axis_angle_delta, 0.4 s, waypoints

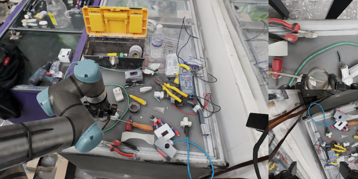R 378 -223 427, 48 1 -88, -1 100 1, 88. L 393 249 74, 0 0 -100, -30 95 0, 50. Camera 145 -6 768, 51 22 -83, 40 -92 0

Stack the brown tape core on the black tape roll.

right position: 0.0 0.0 0.0
left position: 12.0 -8.7 -0.2; rotation: 0.07 0.42 -0.90 0.8; gripper: 0.9
